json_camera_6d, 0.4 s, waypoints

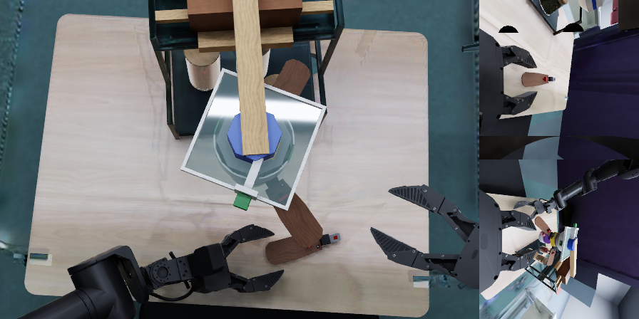R 213 77 859, -75 -37 54, 43 -90 -3, 56. L 66 183 1158, 84 -12 53, 25 95 -18, 68. Camera 1206, 0 -20 -98
{"right": {"position": [0.213, 0.077, 0.859], "rotation": [-0.500, -0.208, -0.841, 0.425, -0.905, -0.030], "gripper": 0.056}, "left": {"position": [0.066, 0.183, 1.158], "rotation": [0.480, -0.281, -0.831, 0.245, 0.953, -0.180], "gripper": 0.068}}

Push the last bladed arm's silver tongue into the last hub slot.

{"right": {"position": [0.213, 0.077, 0.859], "rotation": [-0.500, -0.207, -0.841, 0.425, -0.905, -0.029], "gripper": 0.056}, "left": {"position": [0.079, 0.182, 1.171], "rotation": [0.480, -0.274, -0.833, 0.245, 0.954, -0.173], "gripper": 0.067}}
